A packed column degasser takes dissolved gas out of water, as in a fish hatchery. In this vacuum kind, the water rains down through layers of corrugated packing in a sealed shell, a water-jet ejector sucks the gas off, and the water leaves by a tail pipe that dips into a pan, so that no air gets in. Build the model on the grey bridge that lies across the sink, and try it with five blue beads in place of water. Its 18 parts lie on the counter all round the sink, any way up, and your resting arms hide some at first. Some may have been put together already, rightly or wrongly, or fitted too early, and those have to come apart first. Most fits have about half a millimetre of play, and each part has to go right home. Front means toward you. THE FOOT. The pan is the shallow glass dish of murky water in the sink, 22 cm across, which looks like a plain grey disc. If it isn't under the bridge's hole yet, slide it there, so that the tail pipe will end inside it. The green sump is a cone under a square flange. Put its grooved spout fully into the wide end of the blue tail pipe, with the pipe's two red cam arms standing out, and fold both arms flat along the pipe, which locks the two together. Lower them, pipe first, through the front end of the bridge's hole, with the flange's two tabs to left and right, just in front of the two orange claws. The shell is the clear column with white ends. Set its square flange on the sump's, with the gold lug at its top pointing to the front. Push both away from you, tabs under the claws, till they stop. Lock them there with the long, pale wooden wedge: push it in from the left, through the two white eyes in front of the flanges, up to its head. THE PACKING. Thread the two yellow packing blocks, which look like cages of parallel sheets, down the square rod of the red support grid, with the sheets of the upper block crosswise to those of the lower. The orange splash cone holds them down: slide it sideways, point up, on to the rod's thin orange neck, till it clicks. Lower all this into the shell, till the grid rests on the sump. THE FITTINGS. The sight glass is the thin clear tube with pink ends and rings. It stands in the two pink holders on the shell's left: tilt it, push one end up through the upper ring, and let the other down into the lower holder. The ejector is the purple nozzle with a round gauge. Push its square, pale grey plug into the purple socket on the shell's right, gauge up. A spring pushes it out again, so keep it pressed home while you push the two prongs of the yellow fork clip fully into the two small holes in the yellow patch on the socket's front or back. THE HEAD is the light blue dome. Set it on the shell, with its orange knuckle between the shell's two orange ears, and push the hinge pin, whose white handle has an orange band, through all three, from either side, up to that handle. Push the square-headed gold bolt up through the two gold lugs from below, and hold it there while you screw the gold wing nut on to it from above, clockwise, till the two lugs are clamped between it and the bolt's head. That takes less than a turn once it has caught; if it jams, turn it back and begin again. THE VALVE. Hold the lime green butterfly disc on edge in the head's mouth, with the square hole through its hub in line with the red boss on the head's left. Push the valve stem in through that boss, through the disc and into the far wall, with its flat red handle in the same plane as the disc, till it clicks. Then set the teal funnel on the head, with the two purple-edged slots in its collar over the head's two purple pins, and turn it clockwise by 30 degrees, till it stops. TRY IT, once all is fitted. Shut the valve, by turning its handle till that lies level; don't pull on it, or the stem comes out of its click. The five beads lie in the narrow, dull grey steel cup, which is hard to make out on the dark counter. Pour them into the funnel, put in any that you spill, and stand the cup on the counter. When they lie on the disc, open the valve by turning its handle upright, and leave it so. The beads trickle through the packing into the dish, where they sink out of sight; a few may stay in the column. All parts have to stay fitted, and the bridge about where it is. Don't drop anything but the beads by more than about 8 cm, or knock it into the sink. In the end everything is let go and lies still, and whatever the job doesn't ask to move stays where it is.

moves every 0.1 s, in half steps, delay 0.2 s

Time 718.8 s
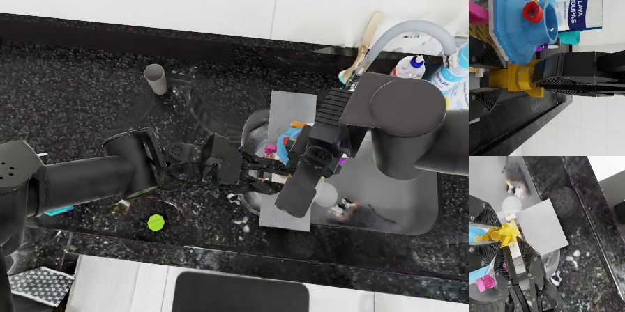C572 R535674300499600501415499552018e607573267 L532688300595528487487499401026e417620271

R497500494500536500500
R495500492500536500500
R495500494500536500500
R491500495500536502500
R493500495500536502500
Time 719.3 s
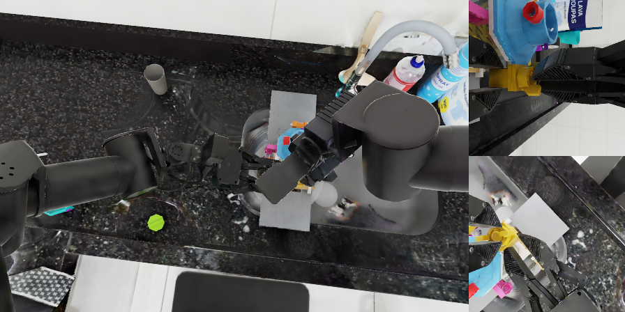C572 R536674300500600501436499577018e607577267 L532688300595528487487499401026e417620271

R493500495498536500500
R491500495498536500500
R492500497500536500500e487540505
R491500495500536502500e486544503
R489502491498536502500
